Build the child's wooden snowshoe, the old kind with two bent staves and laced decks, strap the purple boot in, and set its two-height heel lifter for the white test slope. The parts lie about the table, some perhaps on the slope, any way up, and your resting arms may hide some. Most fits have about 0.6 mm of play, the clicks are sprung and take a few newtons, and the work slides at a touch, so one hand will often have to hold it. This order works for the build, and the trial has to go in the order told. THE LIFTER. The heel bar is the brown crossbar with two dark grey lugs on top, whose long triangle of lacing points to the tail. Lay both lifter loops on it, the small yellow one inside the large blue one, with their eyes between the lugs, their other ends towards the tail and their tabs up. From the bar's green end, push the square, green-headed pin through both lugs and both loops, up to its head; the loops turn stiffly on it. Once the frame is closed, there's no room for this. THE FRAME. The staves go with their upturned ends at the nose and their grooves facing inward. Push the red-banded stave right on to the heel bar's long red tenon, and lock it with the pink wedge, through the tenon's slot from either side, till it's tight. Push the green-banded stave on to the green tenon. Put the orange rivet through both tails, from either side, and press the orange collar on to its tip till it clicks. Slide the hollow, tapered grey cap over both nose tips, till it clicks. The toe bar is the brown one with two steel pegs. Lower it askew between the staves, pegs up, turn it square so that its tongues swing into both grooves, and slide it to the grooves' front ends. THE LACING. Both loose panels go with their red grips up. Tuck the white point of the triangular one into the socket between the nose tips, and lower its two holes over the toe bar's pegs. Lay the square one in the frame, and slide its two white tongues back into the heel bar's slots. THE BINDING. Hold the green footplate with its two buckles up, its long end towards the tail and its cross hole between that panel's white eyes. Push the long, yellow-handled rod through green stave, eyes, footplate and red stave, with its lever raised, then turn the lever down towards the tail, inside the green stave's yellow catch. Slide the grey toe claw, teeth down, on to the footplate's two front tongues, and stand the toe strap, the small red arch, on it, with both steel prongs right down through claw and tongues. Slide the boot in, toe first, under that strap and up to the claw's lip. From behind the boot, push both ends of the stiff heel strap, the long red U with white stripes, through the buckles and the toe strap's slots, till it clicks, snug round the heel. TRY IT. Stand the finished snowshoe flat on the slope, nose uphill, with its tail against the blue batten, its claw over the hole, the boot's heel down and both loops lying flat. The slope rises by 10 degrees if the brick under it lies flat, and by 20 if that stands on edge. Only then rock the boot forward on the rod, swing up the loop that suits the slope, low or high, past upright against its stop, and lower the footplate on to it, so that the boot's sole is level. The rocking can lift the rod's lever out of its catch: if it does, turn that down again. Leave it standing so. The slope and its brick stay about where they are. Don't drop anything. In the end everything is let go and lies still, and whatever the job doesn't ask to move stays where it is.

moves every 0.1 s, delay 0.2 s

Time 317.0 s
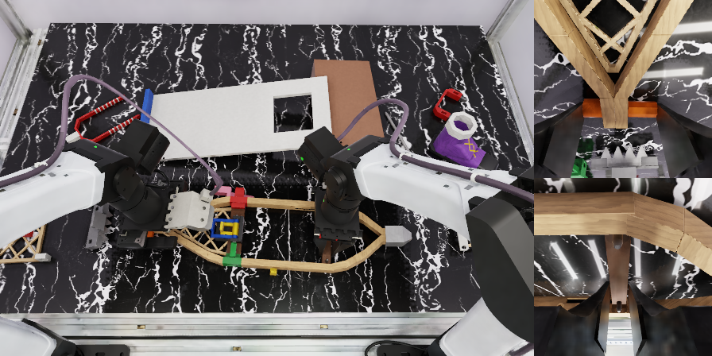C563 R532682303497600496600503492016 L451680312523597498492500400071

R514501494498495492490 L492502499499499504490
R511501496499495493490 L494501499500500503490
R508501497500495494490 L496501500500500502490
R506500498500495496490 L497501501
R503500500501495497490 L499500501501500501490
R501500501501495498490 L501500502501500500490
R501500501501495498490
R501500501501495498490
R501500501501495498490
R501500501501495498490
R500500499500498499490 L499500500
R499500498500500500490 L499499500
R499500498
hold
R500500498
R500500498
R500500498
R500500498
R500500498
R500500498
R500500498500499500514
R500500498500499500514
R500500498500499500513
R500500500500500500500
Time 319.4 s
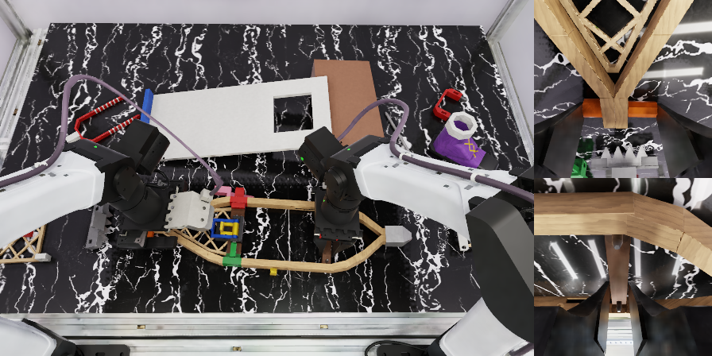C563 R532682303496600496600503491028 L451680312523597498492500400071

R500500500
R501499499
hold
R501490499
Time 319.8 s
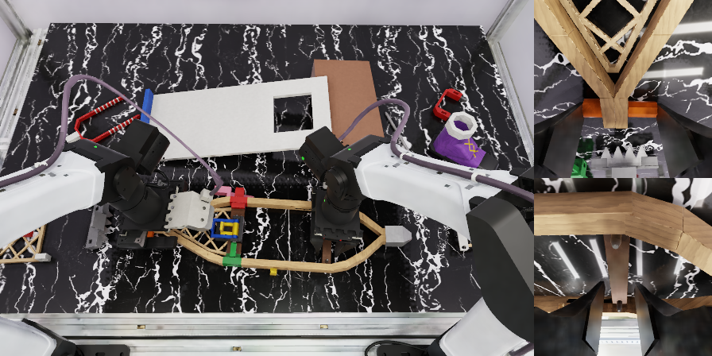C563 R532682303496600496599503491029 L451680312523597498492500400071

R500481500
R502466500
R503452501501501500500
R517448509506509499500
R533450513511518498500
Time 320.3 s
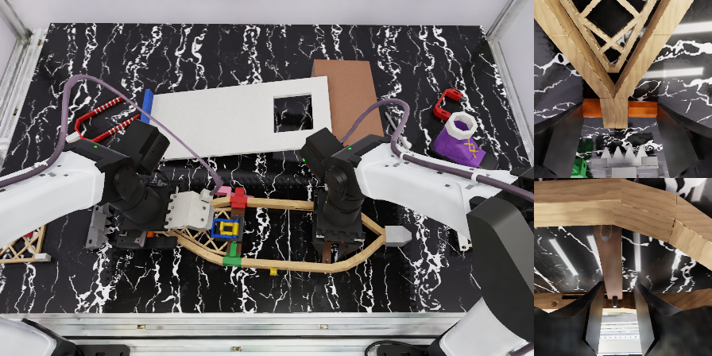C563 R533679301499600491599500490029 L451680312523597498492500400071

R555458512512528494500
R569465511512534490500
R577472506511537487500
R579475505510537486500
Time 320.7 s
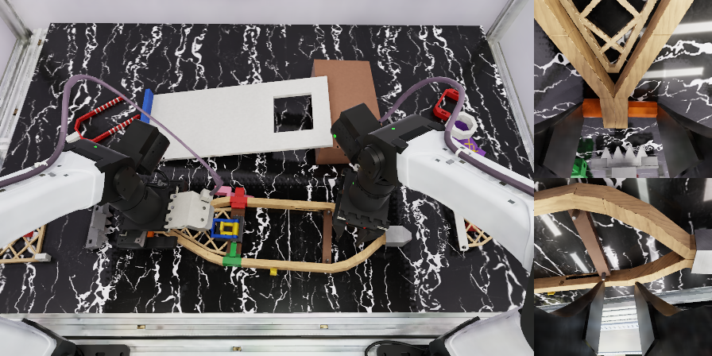C563 R545667306499600503594502466029 L451680312523597498492500400071

R580479506510538485500
R580482507510538484500
R580492507510538483500
R580500507509538483500
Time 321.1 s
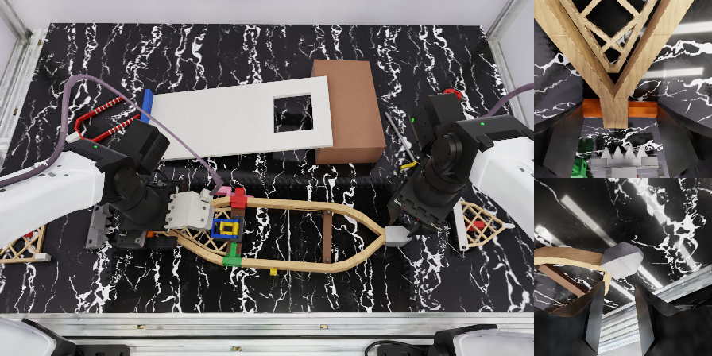C563 R569662309512599509571498430029 L451680312523597498492500400071

R579506508510538482500
R580508513511538481500
R578510516511536480500
R576511517510535480500
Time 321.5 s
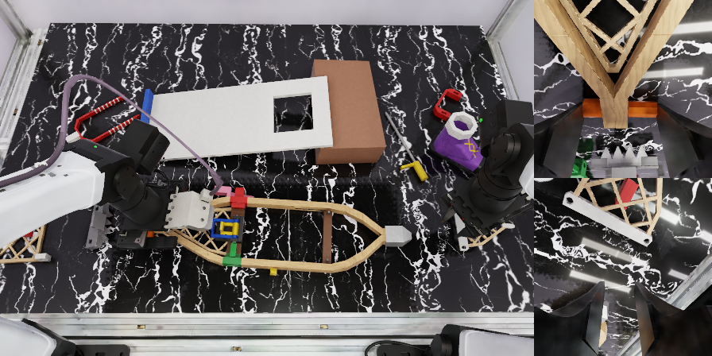C563 R592665309528596504536494407029 L451680312523597498492500400071

R565507516509529482500
R555502515508524483500
R537495513507515486500
R524490512505508489500
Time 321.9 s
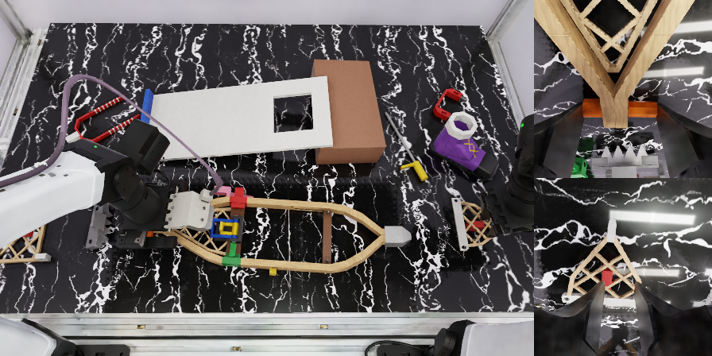C563 R610671310539592497503495400029 L451680312522598498492500400071

R516486511505503491500
R513486509504501492500
R512486509503500493500
R511487508503500493500
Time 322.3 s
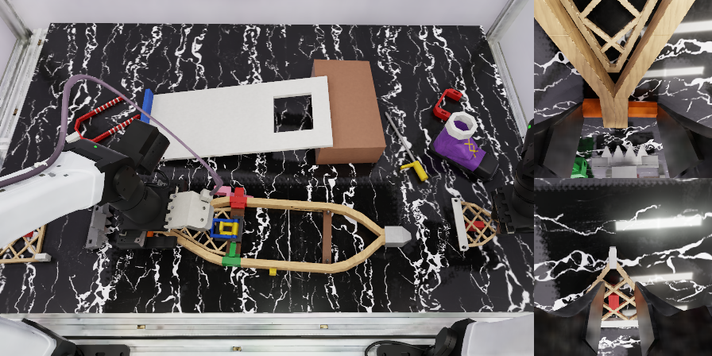C563 R614672311543590496496497400029 L451680312522598498492500400071

R510487507503500494500
R508488508503500495500
R505490507503500497500
R503493505
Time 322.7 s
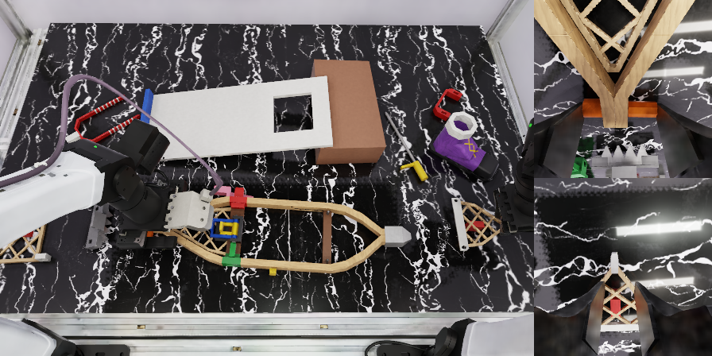C563 R616671312547588496495498400029 L451680312522598498492500400071

R500496502
R499498500
hold
hold
